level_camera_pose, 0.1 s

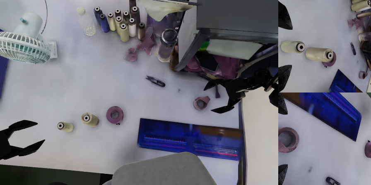R 313 906 194, -65 74 -17, -26 0 97, 92. L -390 798 44, 66 64 39, 51 0 -86, 69. Camera 980, 0 97 25, 100 0 0
R578727298435574483474500597092 L403699261566564539551500414069

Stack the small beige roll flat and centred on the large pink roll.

R578728299435574483474500597079 L403699261566564539551500414070
